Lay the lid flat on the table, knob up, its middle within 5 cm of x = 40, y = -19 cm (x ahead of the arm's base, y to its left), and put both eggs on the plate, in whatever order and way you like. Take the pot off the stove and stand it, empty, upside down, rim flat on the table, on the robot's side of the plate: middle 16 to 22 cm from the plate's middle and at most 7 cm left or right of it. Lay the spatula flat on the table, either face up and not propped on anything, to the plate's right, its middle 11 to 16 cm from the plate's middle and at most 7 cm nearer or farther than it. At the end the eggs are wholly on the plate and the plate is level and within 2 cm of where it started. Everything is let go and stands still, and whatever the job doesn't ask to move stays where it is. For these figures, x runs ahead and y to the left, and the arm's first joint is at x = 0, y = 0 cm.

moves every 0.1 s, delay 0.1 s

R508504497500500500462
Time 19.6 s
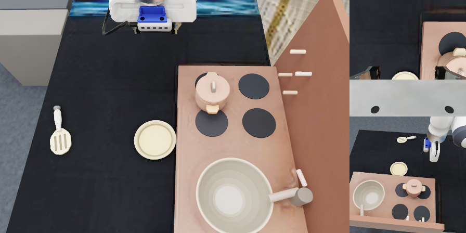C563 R484620373500600500400500502080e478517481

R515508495500500500462
R526513490500500500476
R535517487500500500494
R540519484
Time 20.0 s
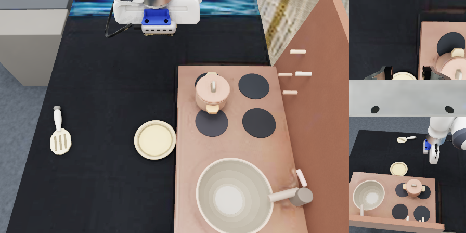C563 R488622373500600500400500501043e478518479

R541519481
R541519480
R540519479
R540518479
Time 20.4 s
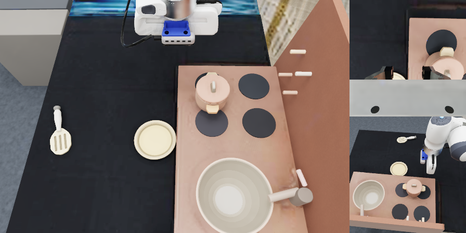C563 R499628369500600500400500500042e481519472

R540518479
R539518480500501500500
R537517481
R528513484
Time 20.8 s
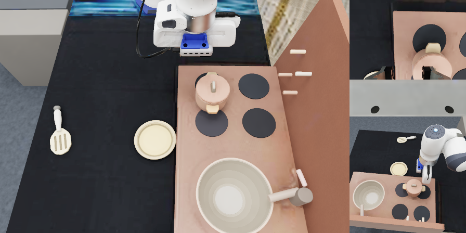C563 R510633365500600500400500500042e484521463

R524510485
R520508486
R518506487499500501500
R516506489
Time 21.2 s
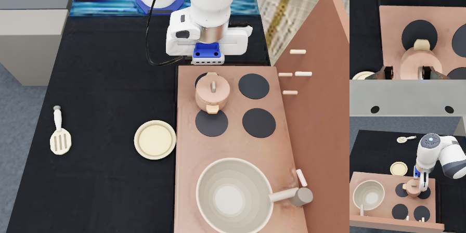C563 R517637362501600501400501500042e486523458

R514505490
R513504491
R512504491
R512503492
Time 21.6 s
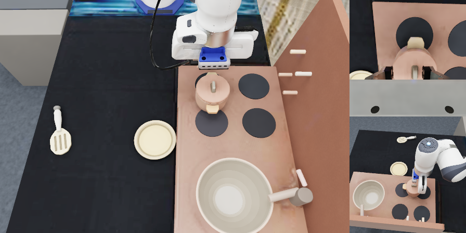C563 R520639361501600501400501500042e487524455

R512504492
R510503492
R507502493
R505500494
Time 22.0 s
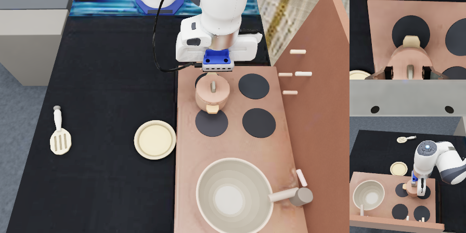C563 R522640360501600501400501500042e488525453

R504499495
R503499495
R503499495
R503499496
R503499496
R503499496
R503499496
R503499496
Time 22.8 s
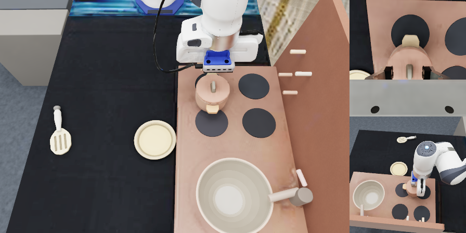C563 R523640360501600501400501500042e488525453

R503499496
R503500497
R501501498
hold
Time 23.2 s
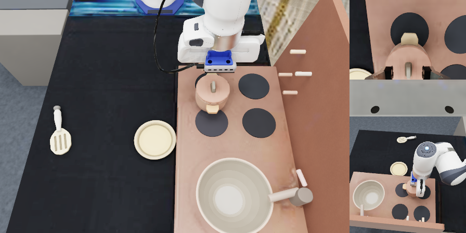C563 R523640359500600500400500500042e488525452

hold
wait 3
R500506492
R500513484
R500520481
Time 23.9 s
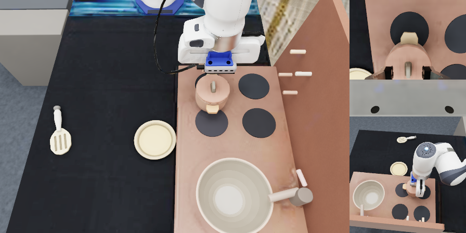C563 R524640358500600499400500500042e488526451

R499524481
R497524484
R496521487
R496515490
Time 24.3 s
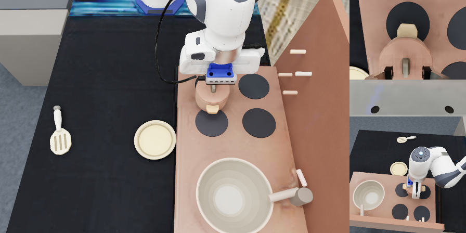C563 R525648353500600500400500500042e490530445

R495510493
R495507495
R495507497
R495508498
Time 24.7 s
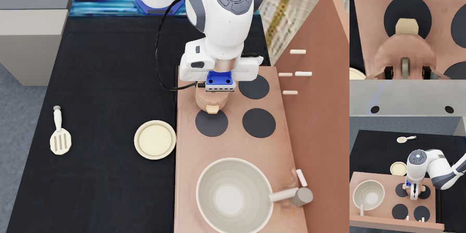C563 R525651352500600500400500500042e490532442

R495509498
R495506498
R495504498
R495501498
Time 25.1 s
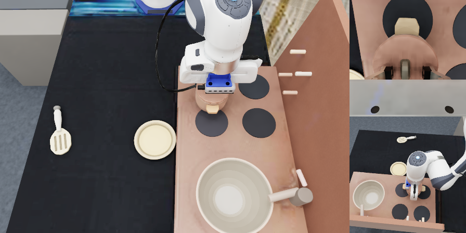C563 R525653352500600500400500500042e491532441

R495500499
R495500499
R495500499
R495500499
R495500499
R495500499
R496500500
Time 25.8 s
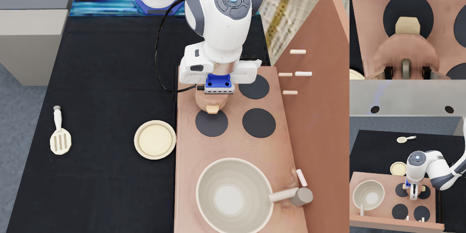C563 R524653352500600500400500500042e490533440

R498500500
hold
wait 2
R500500501501500500494
R500500501501500500494
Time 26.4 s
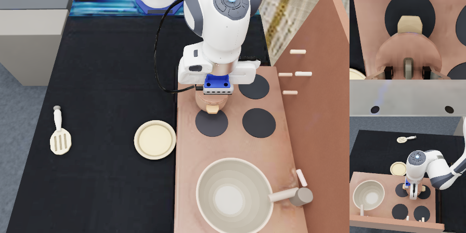C563 R523653351500600500400500501041e490533440

R500500501501500500488
R500500501501500500488
R500500501501500500488
R500500501501500500488
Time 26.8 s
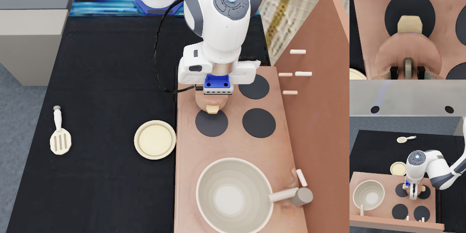C563 R523653351500600500400500501025e490533440

R500500501501500500488
R500500501501500500490
R500500501501500500492
R500500501500500500494
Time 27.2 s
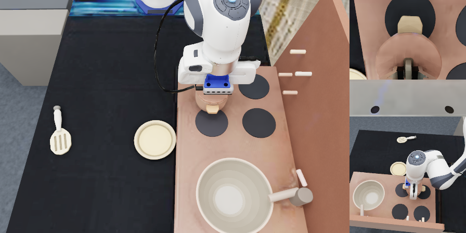C563 R523653351500600500400500501009e490533440

R500500501500500500495
R500500501500500500495
R500500501500500500495
R500495501500500500504
R500490501
R500479501
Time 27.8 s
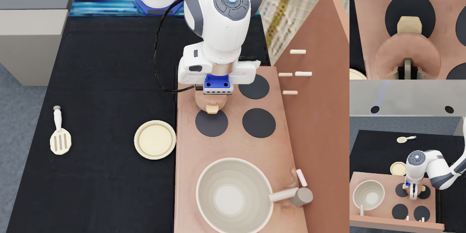C563 R523653351499600500400499501008e490532441

R500468500
R500463501
R500461502
R500470504
